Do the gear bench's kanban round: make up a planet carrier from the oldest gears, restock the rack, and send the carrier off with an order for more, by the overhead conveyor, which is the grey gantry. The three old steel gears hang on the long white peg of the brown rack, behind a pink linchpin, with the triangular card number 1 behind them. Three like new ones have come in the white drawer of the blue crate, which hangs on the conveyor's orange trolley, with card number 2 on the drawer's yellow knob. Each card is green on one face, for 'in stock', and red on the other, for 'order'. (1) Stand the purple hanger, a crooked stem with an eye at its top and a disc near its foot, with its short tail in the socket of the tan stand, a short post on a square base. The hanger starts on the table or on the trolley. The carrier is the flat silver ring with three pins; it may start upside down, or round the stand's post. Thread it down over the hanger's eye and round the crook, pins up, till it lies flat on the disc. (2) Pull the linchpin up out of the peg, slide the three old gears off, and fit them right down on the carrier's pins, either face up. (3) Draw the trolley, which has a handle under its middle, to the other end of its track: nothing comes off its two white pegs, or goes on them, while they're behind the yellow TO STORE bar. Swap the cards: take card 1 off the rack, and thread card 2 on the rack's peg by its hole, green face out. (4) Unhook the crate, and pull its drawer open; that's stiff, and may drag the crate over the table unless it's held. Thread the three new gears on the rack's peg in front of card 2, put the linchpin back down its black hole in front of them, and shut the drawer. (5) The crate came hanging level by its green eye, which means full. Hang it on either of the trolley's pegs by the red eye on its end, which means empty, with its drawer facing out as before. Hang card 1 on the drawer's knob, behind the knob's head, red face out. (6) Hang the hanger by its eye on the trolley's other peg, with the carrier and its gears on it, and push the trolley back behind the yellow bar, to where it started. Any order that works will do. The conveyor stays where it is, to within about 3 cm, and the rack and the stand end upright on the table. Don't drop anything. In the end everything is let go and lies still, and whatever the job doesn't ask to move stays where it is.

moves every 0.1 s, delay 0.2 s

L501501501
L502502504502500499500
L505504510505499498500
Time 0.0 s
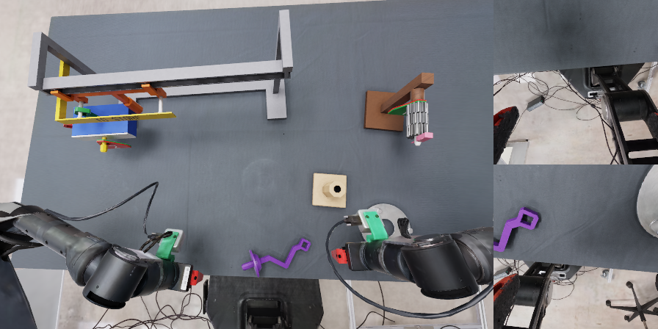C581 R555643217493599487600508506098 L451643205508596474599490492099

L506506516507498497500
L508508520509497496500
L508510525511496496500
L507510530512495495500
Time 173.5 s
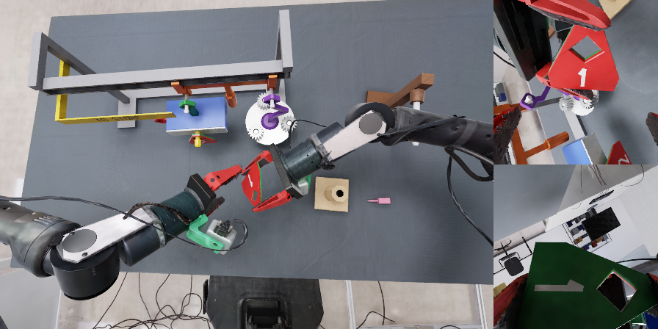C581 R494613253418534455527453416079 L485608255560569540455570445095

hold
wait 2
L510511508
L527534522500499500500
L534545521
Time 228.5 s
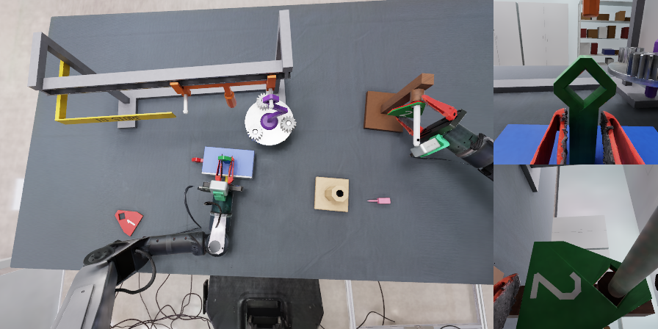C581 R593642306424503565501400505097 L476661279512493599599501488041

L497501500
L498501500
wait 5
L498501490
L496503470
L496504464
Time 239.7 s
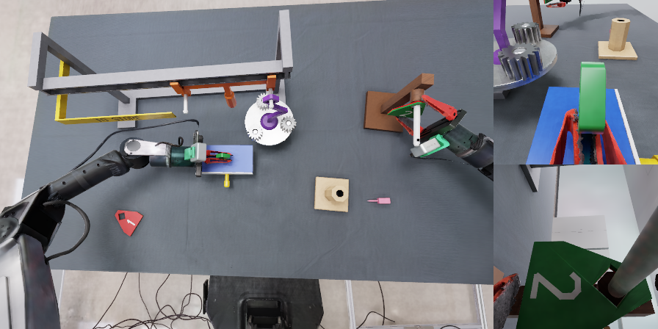C581 R593642306424503565501400505097 L478656277596528504503504400010

L489497490503484503491
L487494489502484503491
L485491487502485502491
L484489487504485502491
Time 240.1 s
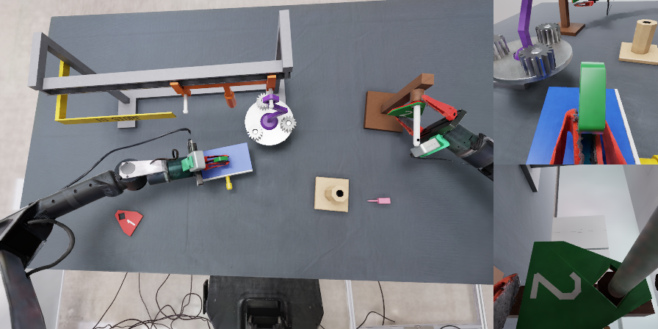C581 R593642306424503565501400505097 L476653275592529525525506403010

L483489487503485503491
L484489487503487502491
L486489488503490502491
L488491491504493502491
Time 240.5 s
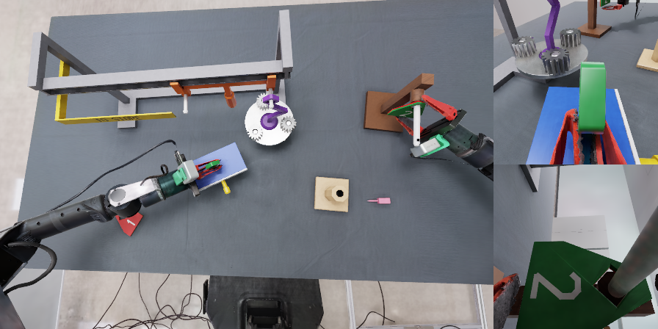C581 R593642306424503565501400505097 L471647271585530544544507411010

L491495494503495502491
L495499497503498502491
L498500498503500502491
L499500498503500502491
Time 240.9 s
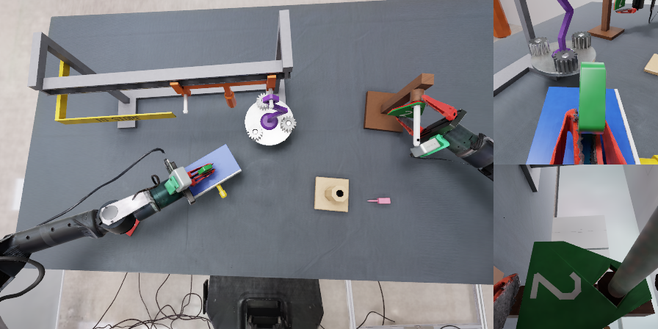C581 R593642306424503565501400505097 L468645269581530551551507414010

L499500498504500502491
L499500499504500501491
L498501500504500501491
L499501499
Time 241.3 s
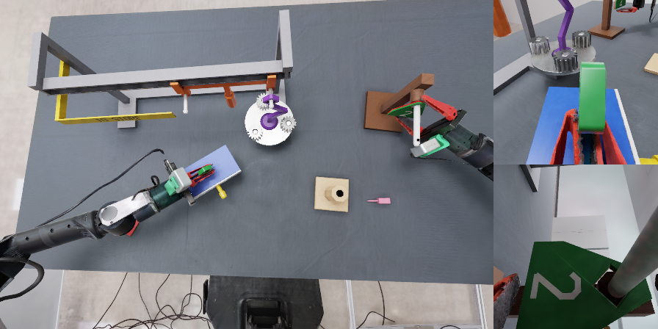C581 R593642306424503565501400505097 L468644269581530551551509414010

L498501500
hold
hold
L502504503499498500491
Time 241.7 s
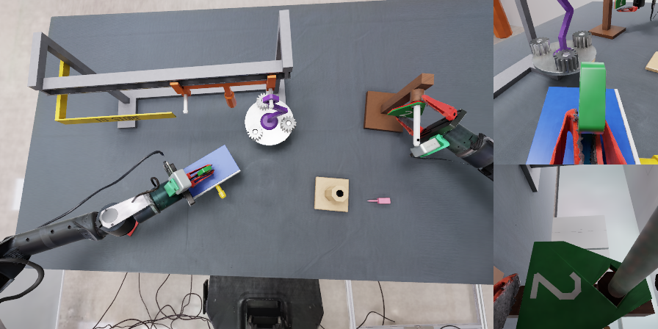C581 R593642306424503565501400505097 L468645269580530551551511415010

L507514512498493499491
L514525520497487497491
L522531522497484495491
L528530518497484493491
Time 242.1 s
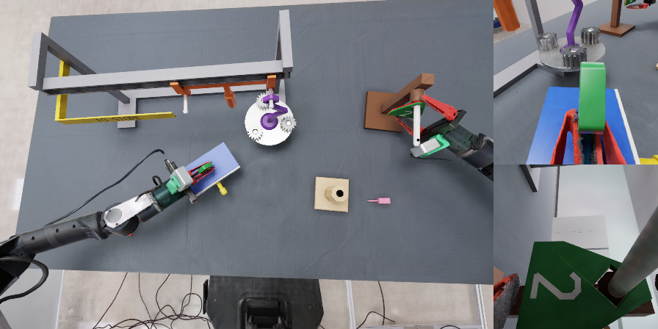C581 R593642306424503565501400505097 L468650274574530560560509421010

L529523512498487493491
L524512506500492494491
L515502501501497497491
L507498501
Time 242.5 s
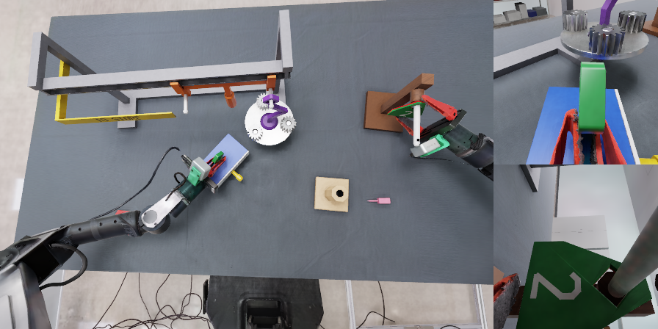C581 R593642306424503565501400505097 L475660280563528572575500434010

L502497502
L502497502
L502497501
L502497501
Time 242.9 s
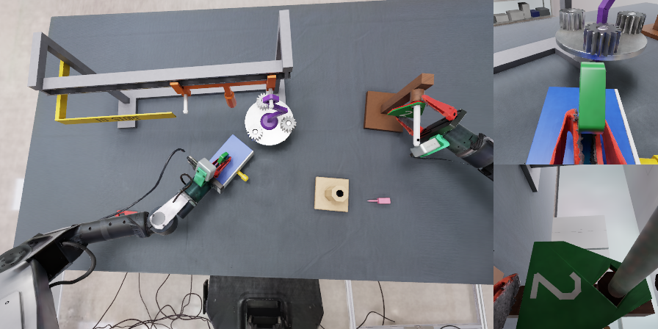C581 R593642306424503565501400505097 L476660279563528573576499435010

L502497501
L502497501
L501498501
hold
hold
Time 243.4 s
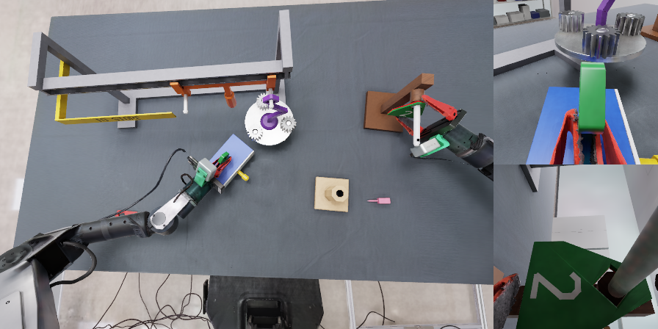C581 R593642306424503565501400505097 L477660280563527573576500435010

L500500501
L500501501
L500502501
L500503500
L500504499
L500504499
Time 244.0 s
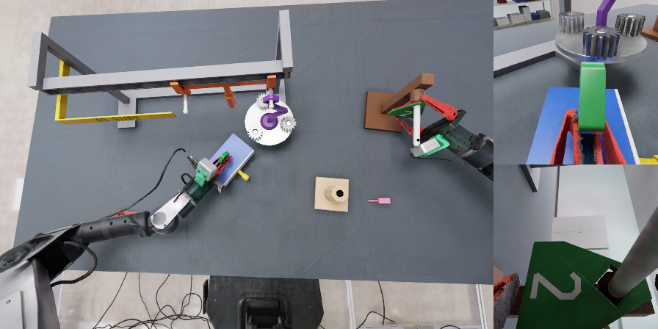C581 R593642306424503565501400505097 L477660280563527573576501435010

L500505499
L500505498
L500505498
L500506498
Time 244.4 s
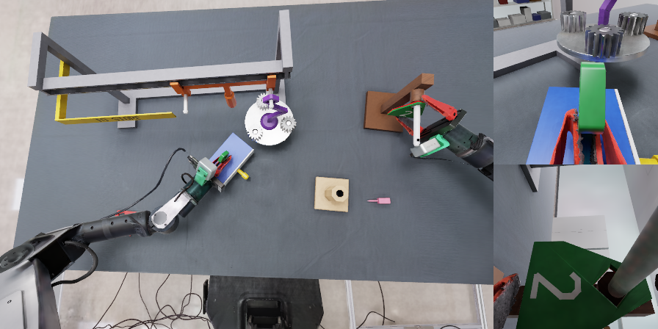C581 R593642306424503565501400505097 L476661281562526574576502435010

L500506498
L500505498
L501505497
L501505498
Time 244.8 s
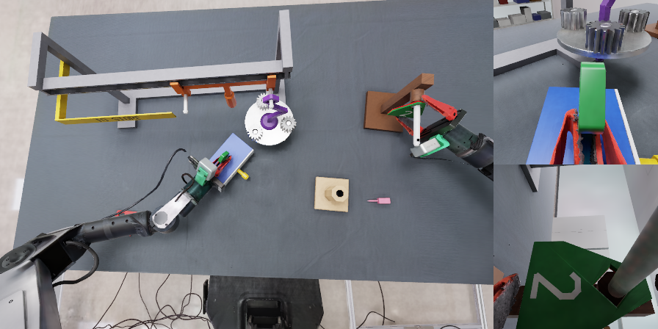C581 R593642306424503565501400505097 L476662281562526574576502435010

L501505498
L500505498
L500505498
L500506498
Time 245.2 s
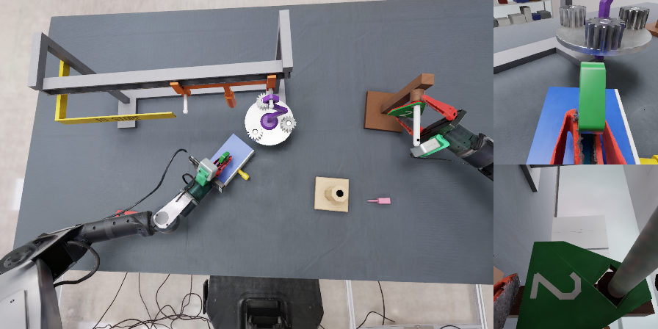C581 R593642306424503565501400505097 L476662280562526574576502435010

L500506498
L500507498
L499508497
L499509497
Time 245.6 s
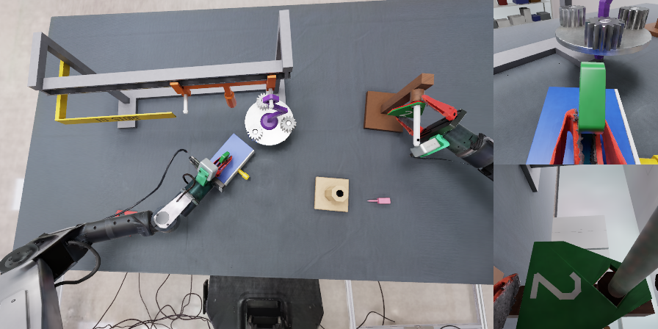C581 R593642306424503565501400505097 L477663281563525573576502435010

L499510497
L498511497
L498512497
L498512496497500501491
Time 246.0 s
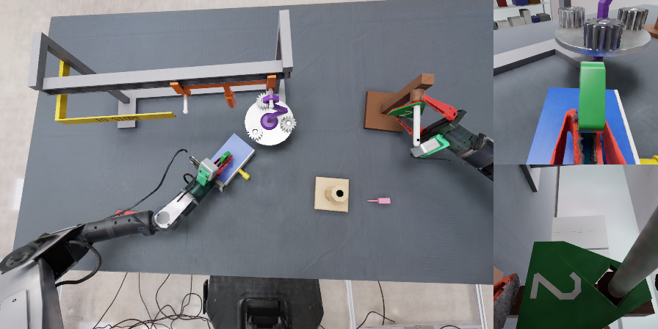C581 R593642306424503565501400505097 L477663281563525573576502434010

L497513496497500501491
L497513496497500501491
L497513496496499500491
L497513496496499500491
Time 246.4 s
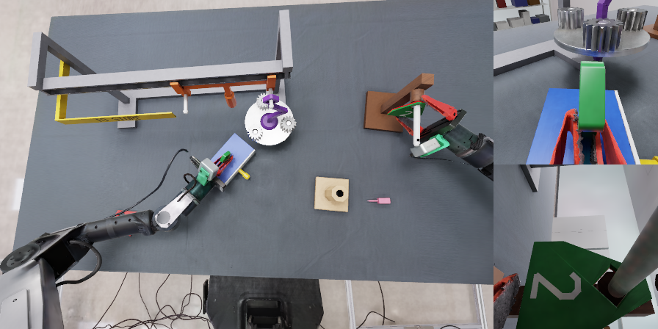C581 R593642306424503565501400505097 L477663281564524573575502434010

L497513496496499501491
L498512496497499500491
L498510496
L500500500500500500491
L500500500
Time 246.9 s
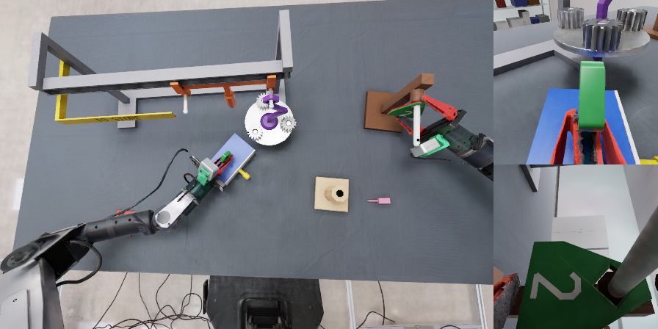C581 R593642306424503565501400505097 L477663281564524573575502434010

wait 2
R499499498499501501500
R497498494499502502500
R494498487497503503500
R493499479494504504500
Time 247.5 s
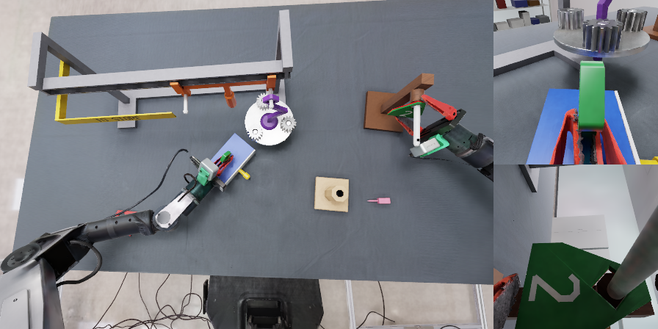C581 R592641306425502566502400505097 L477663281564524573575502434010

R489499471492505505500
R490501465490505504500
R488502459488504504500
R487502457487503503500
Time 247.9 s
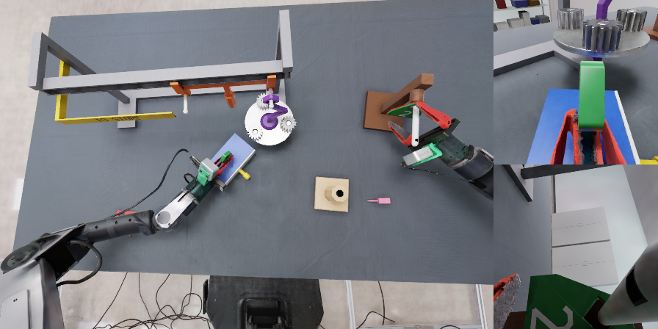C581 R585639297428502570510401513097 L477663281564524573575502434010

R486502456486502502500
R487501459488501501500
R490501466490500501500
R495501477493500501500
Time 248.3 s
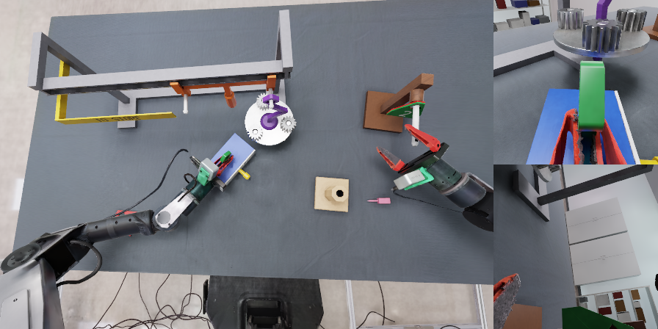C581 R578639282430511570514405529097 L477663281564524573575502434010

R500502489497500500500
R502502496
R502502498
R502502498
